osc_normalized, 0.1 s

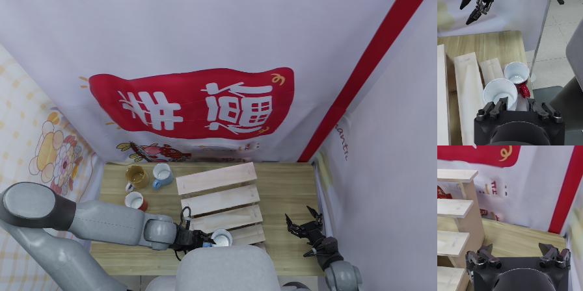R 302 -329 215, 79 22 -57, 27 -96 1, 89. L 180 -8 237, -9 -55 -83, -98 17 0, 36. Camera 62 -28 1397, 41 -2 -91, -5 -100 -1

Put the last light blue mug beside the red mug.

[0.000, 0.000, 0.000, 0.000, 0.000, 0.000, -1.00, 0.000, -0.028, -0.044, 0.000, 0.000, 0.000, 0.18]
